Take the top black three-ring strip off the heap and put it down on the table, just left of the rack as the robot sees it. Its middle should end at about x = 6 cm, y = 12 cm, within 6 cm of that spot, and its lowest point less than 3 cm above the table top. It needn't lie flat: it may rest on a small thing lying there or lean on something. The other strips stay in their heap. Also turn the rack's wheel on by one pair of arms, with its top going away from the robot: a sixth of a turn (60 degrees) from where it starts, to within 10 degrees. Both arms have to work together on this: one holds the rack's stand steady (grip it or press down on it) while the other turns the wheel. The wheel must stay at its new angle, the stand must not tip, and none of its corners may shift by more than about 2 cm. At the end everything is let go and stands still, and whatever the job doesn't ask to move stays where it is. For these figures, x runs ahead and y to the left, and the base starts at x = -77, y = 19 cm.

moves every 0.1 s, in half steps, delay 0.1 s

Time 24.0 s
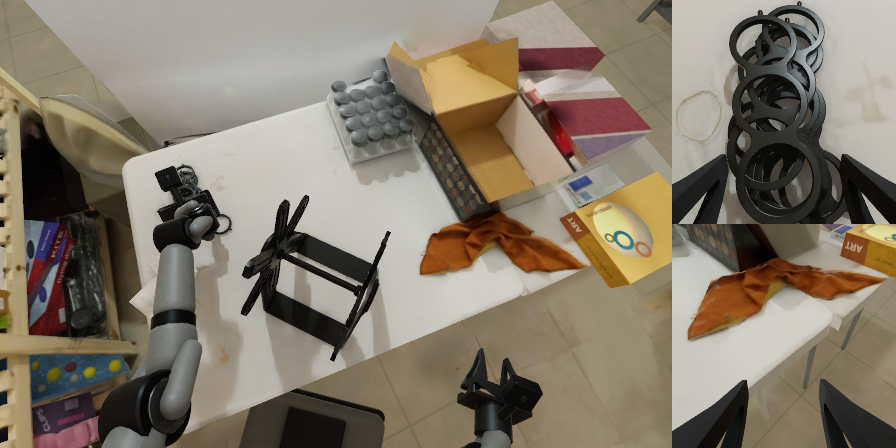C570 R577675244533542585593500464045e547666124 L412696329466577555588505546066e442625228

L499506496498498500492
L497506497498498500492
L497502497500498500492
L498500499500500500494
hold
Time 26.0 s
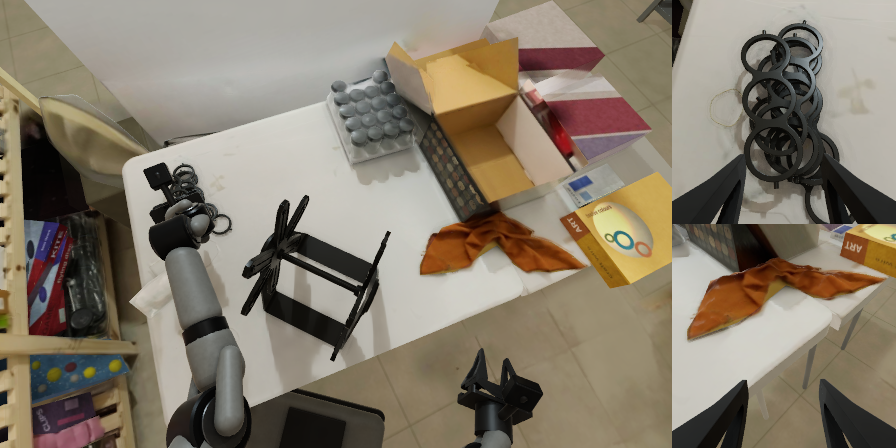C570 R577675244533542585593500464045e547666124 L414684324465576555588506548046e461629223

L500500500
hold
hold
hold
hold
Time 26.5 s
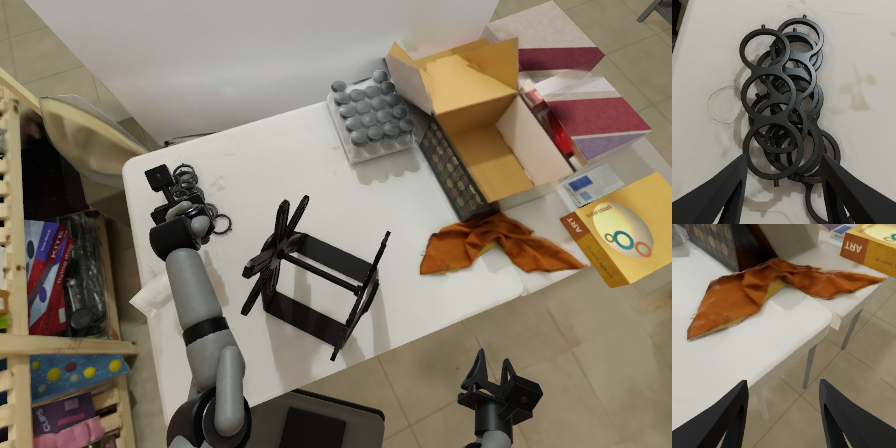C570 R577675244533542585593500464045e547666124 L414684323466576555588506547046e459630223

L491506504499506502514
L479514507499512502511
L471518507497516503517
L468522505495516503511
L481524505497508503508
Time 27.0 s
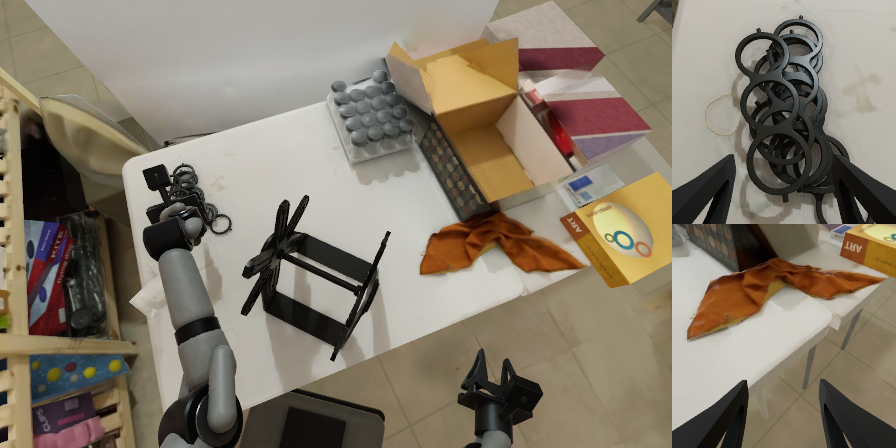C570 R577675244533542585593500464045e547666124 L410688325471577557592506538066e456631223

L488522501
L497516503
L497508503
L496508501
L495506503
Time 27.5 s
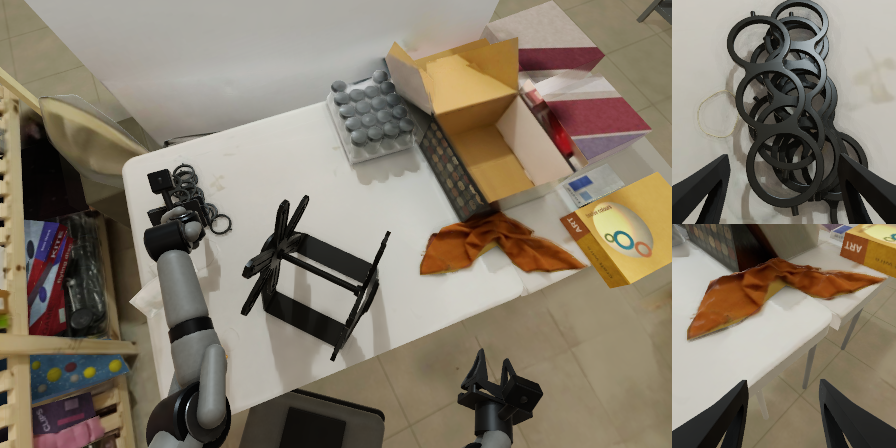C570 R577675244533542585593500464045e547666124 L409692325471578556593508537067e452632224

L498512500
L496512501
L494506501
L496500501
L497494503
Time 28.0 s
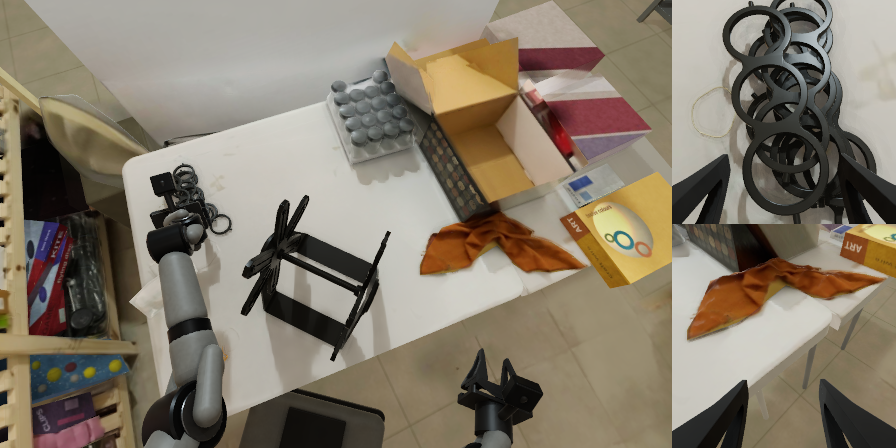C570 R577675244533542585593500464045e547666124 L409695325471578556593508537067e451632224

L497494503
L497494503
L497494503
L499496502
hold
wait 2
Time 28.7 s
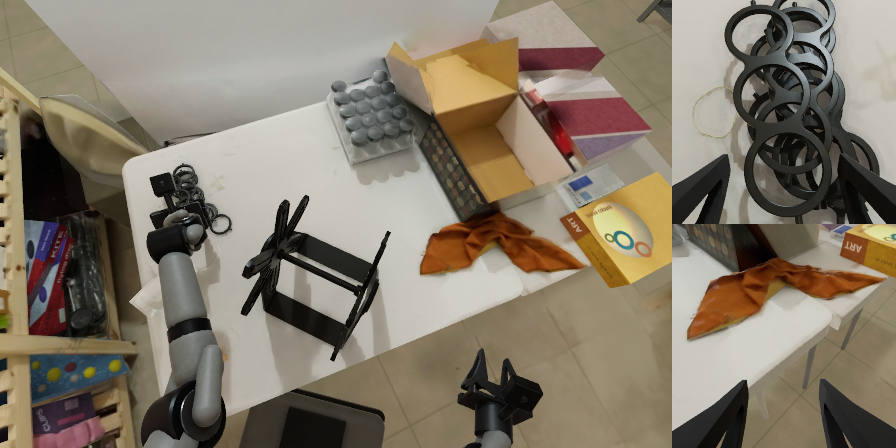C570 R577675244533542585593500464045e547666124 L409696325471578556592508537067e451633224

hold
L502500500
L504504501
L504504501500500500496
L506506501
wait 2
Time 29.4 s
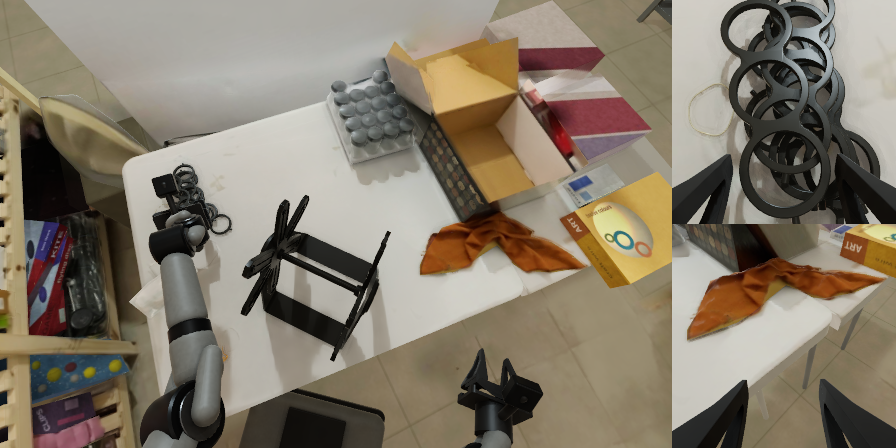C570 R577675244533542585593500464045e547666124 L410697325471578556592508537064e451633224

L501494504
L500496502
L500496502
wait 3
L502498500500502500495
L500498500500500500495
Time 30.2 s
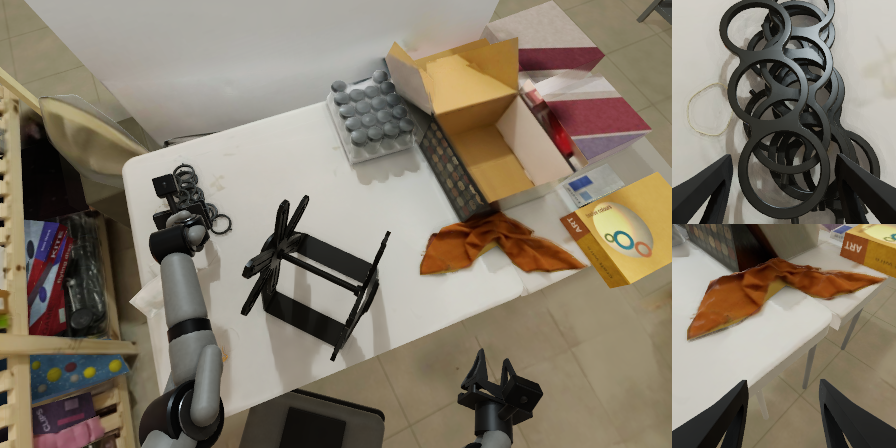C570 R577675244533542585593500464045e547666124 L409697325471578556592508537060e450632224

L500500500500500500495
hold
hold
hold
hold
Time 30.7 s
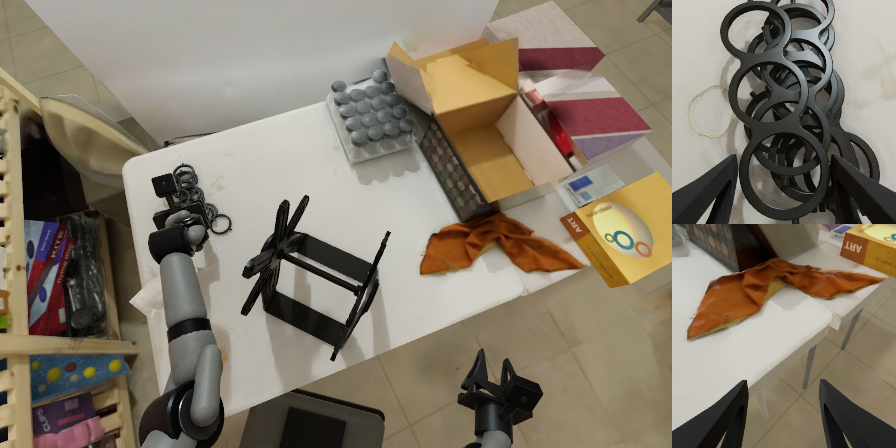C570 R577675244533542585593500464045e547666124 L409697325471577556592508537056e450632224

hold
L500498500500500500495
L500498500500500500495
L500498500500500500492
L500498500500500500492
L500498500500500500495
L500500500500500500495
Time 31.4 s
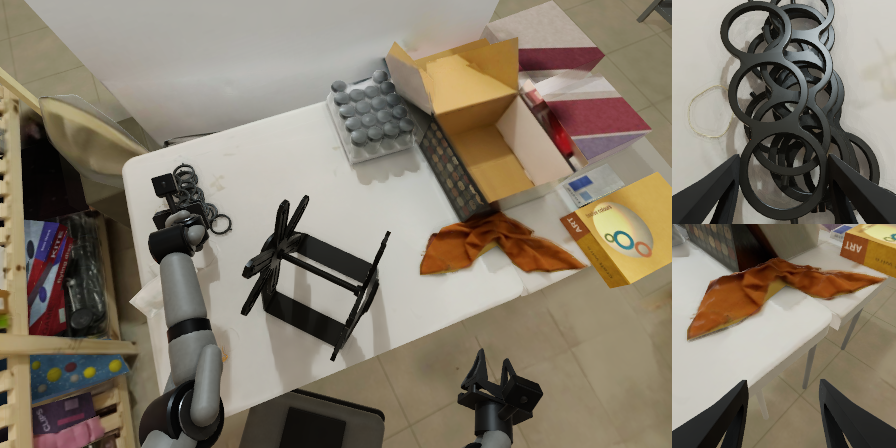C570 R577675244533542585593500464045e547666124 L409697325471577556592508537053e451632224

L500500498500500500506
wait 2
L500492500
L500482498
L503466495
L508460490
L516458480
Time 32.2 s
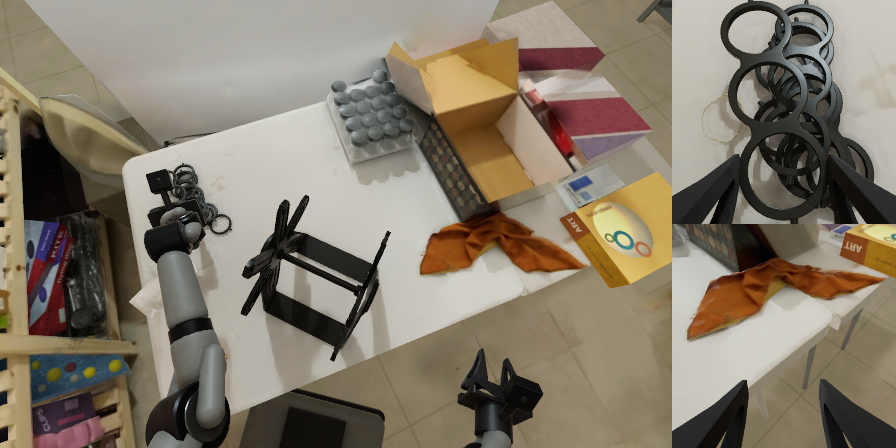C570 R577675244533542585593500464045e547666124 L409689324470577557592508538053e455633223

L520454473
L516472482
L513496493
L505508495
L501506496
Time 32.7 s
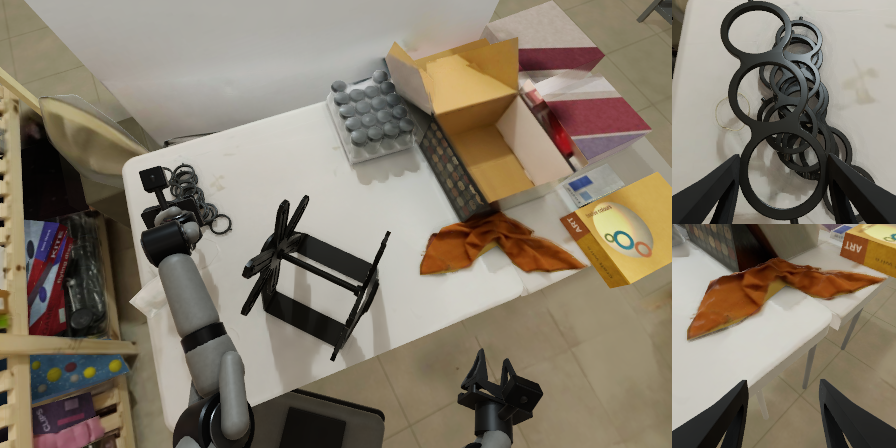C570 R577675244533542585593500464045e547666124 L411683322470576557592508538053e461634221

L499504496
hold
hold
hold
hold
hold
